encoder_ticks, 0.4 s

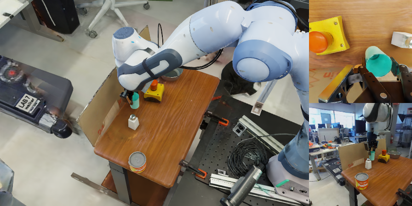R joints 6 37 -6 -100 5 135 -7, 655 16 89, -4 0 -100, -9 100 0, 49. Camera 233 574 1013, 29 -51 -81, -87 -50 0
2121,2468,1985,905,2100,3583,1973,49

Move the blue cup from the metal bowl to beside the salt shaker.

2118,2496,1987,910,2103,3626,1970,9
